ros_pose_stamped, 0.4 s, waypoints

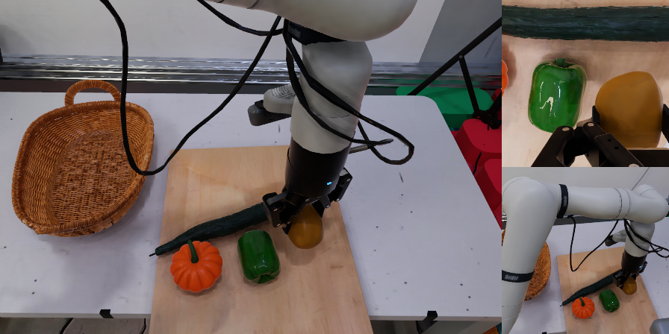R 469 -124 118, 1 0 -100, 82 -58 0, 60. Camera 149 -203 627, 57 31 -76, 49 -87 1
pose: {position: {x: 0.4691, y: -0.1243, z: 0.1184}, orientation: {x: 0.889, y: 0.459, z: 0.003, w: 0.000}}
gripper: {position: 0.0595}

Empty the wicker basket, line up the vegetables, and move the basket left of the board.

pose: {position: {x: 0.4700, y: -0.1569, z: 0.0882}, orientation: {x: 0.889, y: 0.457, z: 0.001, w: 0.000}}
gripper: {position: 0.0197}
